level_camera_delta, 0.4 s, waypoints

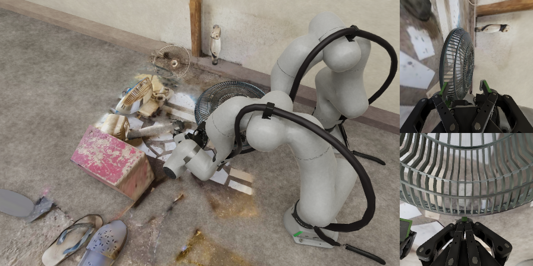R 148 1220 754, -3 100 -2, 99 2 -10, 0. L 40 1144 805, 48 28 83, 11 -96 26, 90. Camera 1233, 0 83 56, 100 0 0

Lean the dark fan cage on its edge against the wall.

R515499516500501499499 L492509507503500501500
